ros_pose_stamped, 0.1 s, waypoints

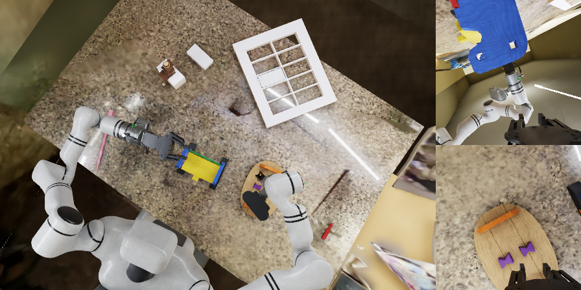R 360 -210 73, -1 1 -100, 37 93 0, 34. L 316 70 252, 14 -98 14, 93 18 33, 30. Camera 292 -54 1163, 10 5 -99, 48 -88 1
right_pose: {position: {x: 0.3604, y: -0.2098, z: 0.0734}, orientation: {x: -0.187, y: -0.982, z: -0.003, w: 0.005}}
right_gripper: {position: 0.0339}
left_pose: {position: {x: 0.3165, y: 0.0696, z: 0.2523}, orientation: {x: 0.506, y: 0.417, z: -0.392, w: 0.645}}
left_gripper: {position: 0.0301}

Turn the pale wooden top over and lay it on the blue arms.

right_pose: {position: {x: 0.3742, y: -0.2123, z: 0.0757}, orientation: {x: -0.302, y: -0.953, z: -0.004, w: 0.005}}
right_gripper: {position: 0.0344}
left_pose: {position: {x: 0.3166, y: 0.0702, z: 0.2520}, orientation: {x: 0.507, y: 0.417, z: -0.392, w: 0.645}}
left_gripper: {position: 0.0319}
